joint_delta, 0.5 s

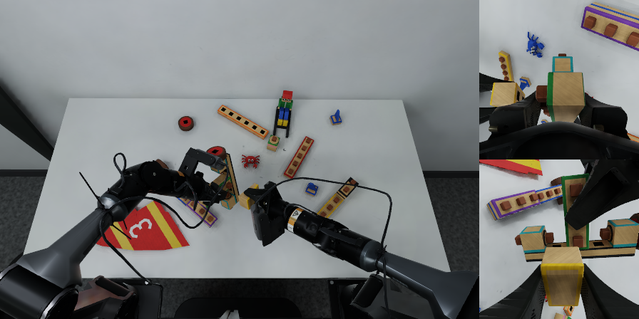R joints 48 74 -27 -19 -15 -56, 227 -21 162, 52 71 -49, 54 17 82, 31. L joints -24 79 -50 -42 46 29, 247 68 156, 16 -58 -80, 51 74 -44, 43. Camera -4 14 884, 42 -1 -91, 1 -100 1

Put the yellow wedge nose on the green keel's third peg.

R502492497503496495486 L455499494504508463486
